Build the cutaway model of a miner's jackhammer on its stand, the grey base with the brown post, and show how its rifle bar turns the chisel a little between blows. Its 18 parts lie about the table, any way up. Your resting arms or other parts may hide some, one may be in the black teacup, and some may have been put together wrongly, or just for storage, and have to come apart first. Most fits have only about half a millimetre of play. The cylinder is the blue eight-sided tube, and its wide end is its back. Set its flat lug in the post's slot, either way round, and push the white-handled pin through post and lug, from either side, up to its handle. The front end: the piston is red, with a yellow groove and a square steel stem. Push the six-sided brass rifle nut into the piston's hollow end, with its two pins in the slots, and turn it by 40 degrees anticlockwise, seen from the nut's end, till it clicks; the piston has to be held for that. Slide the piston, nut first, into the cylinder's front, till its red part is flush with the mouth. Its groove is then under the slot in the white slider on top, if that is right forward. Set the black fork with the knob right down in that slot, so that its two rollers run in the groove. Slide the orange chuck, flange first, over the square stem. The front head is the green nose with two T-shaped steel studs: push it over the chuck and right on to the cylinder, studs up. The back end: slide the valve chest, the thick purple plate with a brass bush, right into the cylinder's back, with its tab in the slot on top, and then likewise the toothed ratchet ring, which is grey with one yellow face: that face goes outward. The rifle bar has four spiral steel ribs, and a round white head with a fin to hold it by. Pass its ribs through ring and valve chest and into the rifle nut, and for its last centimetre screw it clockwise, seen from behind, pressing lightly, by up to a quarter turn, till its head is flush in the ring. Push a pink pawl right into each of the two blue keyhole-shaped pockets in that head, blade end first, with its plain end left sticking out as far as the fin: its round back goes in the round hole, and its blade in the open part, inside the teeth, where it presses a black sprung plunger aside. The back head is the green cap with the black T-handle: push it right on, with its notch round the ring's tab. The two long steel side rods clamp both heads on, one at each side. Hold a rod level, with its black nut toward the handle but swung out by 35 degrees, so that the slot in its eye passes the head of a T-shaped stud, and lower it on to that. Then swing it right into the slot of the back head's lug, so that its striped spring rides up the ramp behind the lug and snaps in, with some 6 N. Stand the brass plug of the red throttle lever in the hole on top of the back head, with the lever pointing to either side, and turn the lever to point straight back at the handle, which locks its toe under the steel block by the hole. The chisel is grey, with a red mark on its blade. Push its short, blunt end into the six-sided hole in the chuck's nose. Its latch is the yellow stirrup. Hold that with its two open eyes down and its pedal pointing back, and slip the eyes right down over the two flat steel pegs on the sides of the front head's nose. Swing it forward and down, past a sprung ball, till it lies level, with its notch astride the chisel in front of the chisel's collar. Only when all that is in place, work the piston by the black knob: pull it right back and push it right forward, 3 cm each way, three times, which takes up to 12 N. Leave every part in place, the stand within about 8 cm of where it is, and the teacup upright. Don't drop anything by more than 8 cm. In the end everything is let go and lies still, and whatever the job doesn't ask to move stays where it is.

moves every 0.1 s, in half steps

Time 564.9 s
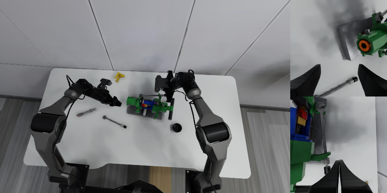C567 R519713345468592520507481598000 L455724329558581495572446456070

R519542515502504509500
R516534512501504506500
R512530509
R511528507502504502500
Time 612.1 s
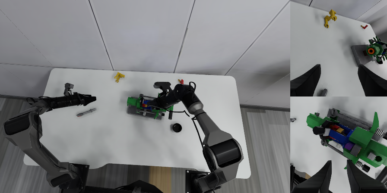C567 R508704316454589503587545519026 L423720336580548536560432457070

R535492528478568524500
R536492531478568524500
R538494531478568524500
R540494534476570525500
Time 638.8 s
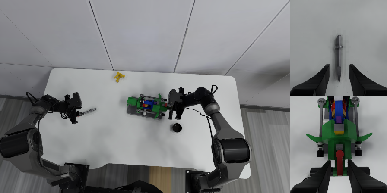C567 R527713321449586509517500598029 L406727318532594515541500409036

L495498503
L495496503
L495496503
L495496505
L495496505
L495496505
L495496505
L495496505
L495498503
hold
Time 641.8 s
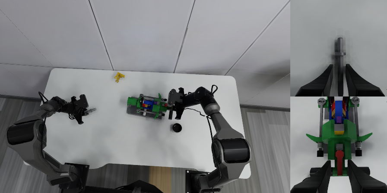C567 R527713321449586509517500598029 L409739320530595514540501408023

L504510499
L504508499
L504508499
L504508499
L504508499
L504508499
L504506499
L502504500
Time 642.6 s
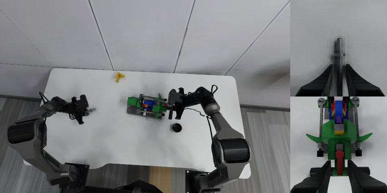C567 R527713321449586509517500598029 L410740319530594513541499409023

hold
hold
hold
L500500500500500500476
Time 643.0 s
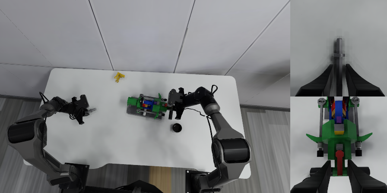C567 R527713321449586509517500598029 L410740319531594513541499409017

L500500500500500500476
L500500500500498500490
L500500500500498500491
L500500500500500500491
L500500500500500500491
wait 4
R510460490500500498500 L508468502500502500491
R521420480501500496500 L515438505500506500491
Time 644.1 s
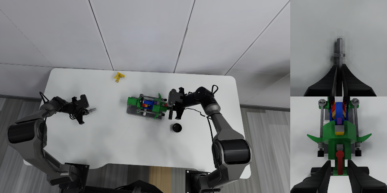C567 R527710320449586509517499599029 L411739319531594512541499409010

R476422460504502484500 L560428524500526498491
R429444443506502475500 L599428545501544496491
R397478446510504465500 L628438551501558494491
R391500457513506462500 L637446549499560494491
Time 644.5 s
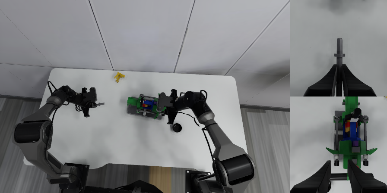C567 R515701311461591512515493599029 L427728328536593507518500402010

R396510481520510464500 L636454541497560495491
R397512495528512465500 L635456539497560497491
R389522512537512471500 L618464524498548500491
R383534519540512476500 L600474510498534500491
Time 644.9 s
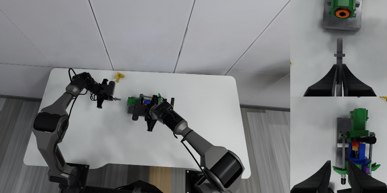C567 R497704307480594527515476596029 L450723335539592495487500401010

R382558523540508484500 L556484498498518502491
R382574523541506491500 L521492497497508503491
R398598518534500493500 L498494498
R411614513528496496500 L491494502
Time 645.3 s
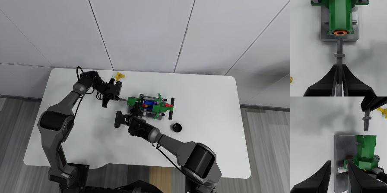C567 R480718309488588545514456589029 L456722334538592492481499402010

R446580510517498498500 L491494502
R473540510510498500500 L494494501
R492510508 L494494501
R496502507 L494492501
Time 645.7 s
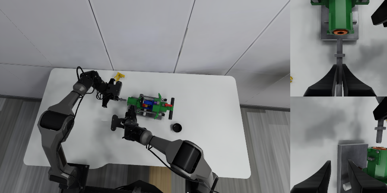C567 R475725310488586550513452587029 L456722334538592492481499402010

R497504505 L492492500
R497504505 L492494500
R499504504 L491494502
R499504504 L494492501
R499504504 L492494500
R497504505 L494494501
R497504505 L492494500
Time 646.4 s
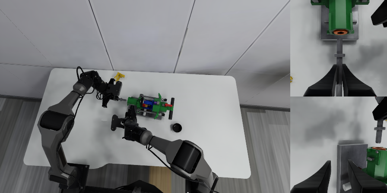C567 R475725310488586550513451586029 L456722334538592492481499402010

R497504503 L492492500
R497504503 L492494500
R497504503 L494494501
R497504503 L494494501
R499504504 L492492500
R499504504 L492494500
R498504502 L492494500
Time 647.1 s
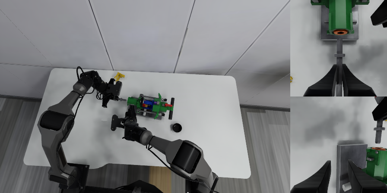C567 R475725310488585550512451586029 L456722334538592492481499402010

R498504502 L494494501
R500504502 L494494501
R500504502 L492494500
R500504502 L492494500
R500504502 L492494500
R500504502 L492494500
L492494500
L496494501
L496494501
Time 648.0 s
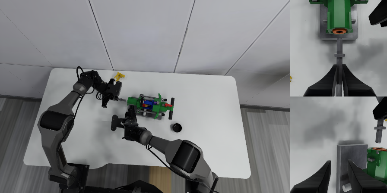C567 R475726310488585551512451586029 L455722334537592491481499402010

L497494503
L498494502
L498496502
L497496503
L497496503
L498496502
L498496502
L498496502
L498496502
L498496502
L498496502
L500496502
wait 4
L500498498500498500491
L503498497500494500491
L507498497
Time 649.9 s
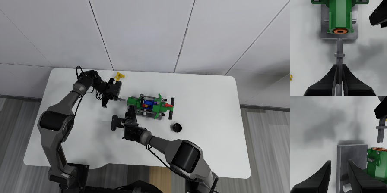C567 R475726310488585551512451586029 L455721334537593491482498402010

L509500496
L509502496
L509502496
L509502496
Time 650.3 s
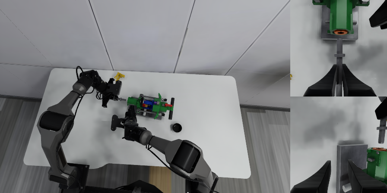C567 R475726310488585551512451586029 L456721334537592492484498401010

L509504498
L507504497
L506504499
L506504499
L506504499
L504504499
L504504499
L504502499
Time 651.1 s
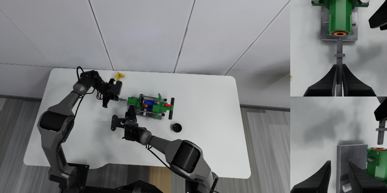C567 R475726310488585551512451586029 L456721334537593492484498401010

L504502499
L504502499
hold
hold
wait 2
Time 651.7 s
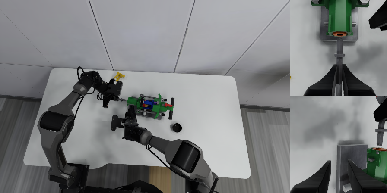C567 R475726310488585551512451586029 L456721333537593492483498401010

hold
hold
hold
hold
hold
L502500500
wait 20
L502498500
hold
L502498500500502502491
hold
